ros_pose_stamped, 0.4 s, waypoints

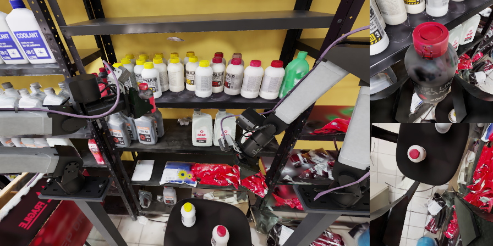R 145 -153 -172, -12 54 -84, 99 16 -4, 69. L 230 196 73, 74 -66 -8, -66 -75 0, 52. Camera -293 4 375, 80 8 -59, 7 -100 -4
right_pose: {position: {x: 0.1445, y: -0.1535, z: -0.1723}, orientation: {x: -0.626, y: -0.725, z: -0.170, w: 0.231}}
right_gripper: {position: 0.0689}
left_pose: {position: {x: 0.2299, y: 0.1965, z: 0.0730}, orientation: {x: 0.687, y: -0.261, z: 0.633, w: 0.242}}
left_gripper: {position: 0.0517}

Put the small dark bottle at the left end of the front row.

right_pose: {position: {x: 0.1509, y: -0.0769, z: -0.3233}, orientation: {x: -0.670, y: -0.686, z: -0.196, w: 0.205}}
right_gripper: {position: 0.0700}
left_pose: {position: {x: 0.2964, y: 0.3400, z: 0.1083}, orientation: {x: 0.717, y: -0.129, z: 0.674, w: 0.120}}
left_gripper: {position: 0.0107}
